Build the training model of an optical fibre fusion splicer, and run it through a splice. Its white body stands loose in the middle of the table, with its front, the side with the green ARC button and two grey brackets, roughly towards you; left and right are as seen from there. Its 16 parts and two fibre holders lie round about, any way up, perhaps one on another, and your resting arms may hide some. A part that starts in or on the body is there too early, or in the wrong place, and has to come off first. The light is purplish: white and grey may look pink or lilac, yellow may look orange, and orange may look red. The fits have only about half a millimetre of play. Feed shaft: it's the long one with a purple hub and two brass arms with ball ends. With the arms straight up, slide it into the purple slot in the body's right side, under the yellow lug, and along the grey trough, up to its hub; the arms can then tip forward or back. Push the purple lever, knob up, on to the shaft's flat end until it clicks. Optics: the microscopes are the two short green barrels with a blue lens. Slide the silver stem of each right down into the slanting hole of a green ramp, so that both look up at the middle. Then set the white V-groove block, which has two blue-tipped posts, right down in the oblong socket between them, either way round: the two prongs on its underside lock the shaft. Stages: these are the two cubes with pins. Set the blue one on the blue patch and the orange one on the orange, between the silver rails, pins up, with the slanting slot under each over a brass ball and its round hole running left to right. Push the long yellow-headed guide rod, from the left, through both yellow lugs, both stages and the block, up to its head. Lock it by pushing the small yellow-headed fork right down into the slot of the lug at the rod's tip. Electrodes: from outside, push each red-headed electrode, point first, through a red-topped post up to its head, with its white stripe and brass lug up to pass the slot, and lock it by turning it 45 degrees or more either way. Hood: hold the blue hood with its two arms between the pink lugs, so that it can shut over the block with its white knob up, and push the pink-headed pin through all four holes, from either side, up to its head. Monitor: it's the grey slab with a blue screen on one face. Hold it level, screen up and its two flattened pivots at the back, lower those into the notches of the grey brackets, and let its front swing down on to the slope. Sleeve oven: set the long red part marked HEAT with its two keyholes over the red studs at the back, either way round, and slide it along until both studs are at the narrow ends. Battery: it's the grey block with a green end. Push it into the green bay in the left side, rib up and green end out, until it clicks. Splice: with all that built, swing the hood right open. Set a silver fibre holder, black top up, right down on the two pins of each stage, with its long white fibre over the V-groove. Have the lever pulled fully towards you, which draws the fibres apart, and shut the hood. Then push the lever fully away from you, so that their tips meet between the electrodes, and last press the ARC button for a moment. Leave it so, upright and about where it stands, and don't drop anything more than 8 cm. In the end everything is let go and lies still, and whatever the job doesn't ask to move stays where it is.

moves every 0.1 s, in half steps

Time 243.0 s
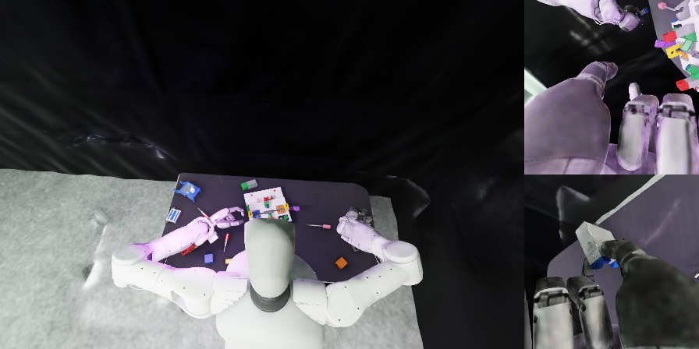C559 R646812372586550506508499400018e629719295 L482783361598516486508531595029e389730294

R482484504500500506500
R481480506499500508500
R483480507499500508500
R483480507500500506500
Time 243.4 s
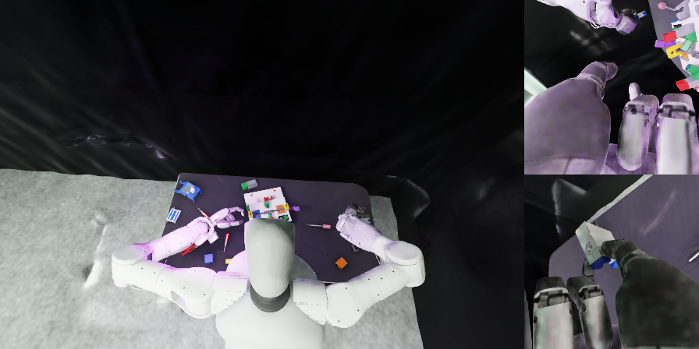C559 R643808373584554506508499400018e629718293 L482783361598516486508531595029e389730294

R481480506500500506500
R482480504499500508500
R484482505499500508500e499480502
R484482505500500506500e496480505
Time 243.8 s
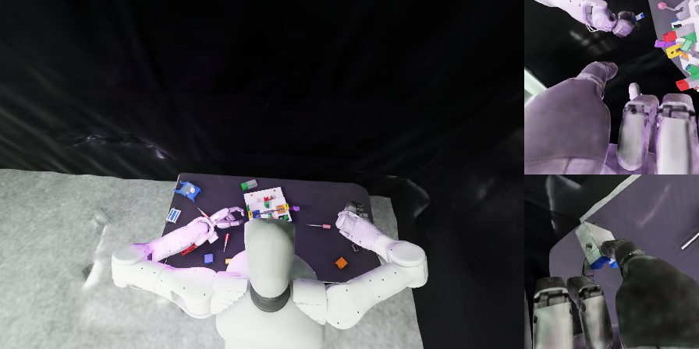C559 R638804374580559506508499400018e630714292 L482783361598516486508531595029e389730294

R480478508500500506500
R481480506499500508500
R481482506499500508500
R481482506499500508500
